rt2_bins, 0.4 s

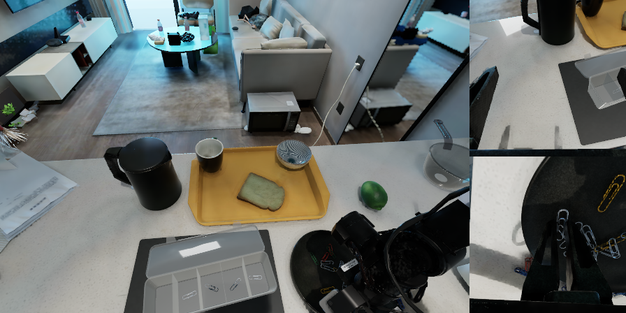R 244 -218 44, -8 -2 -100, 91 42 -8, 7. L 148 322 285, 96 -8 -26, -10 -99 -8, 101. Camera 170 37 573, 68 -1 -74, 0 -100 0

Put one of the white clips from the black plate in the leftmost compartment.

0 129 127 130 129 127 128 255 128 128 128 128 128 128 0
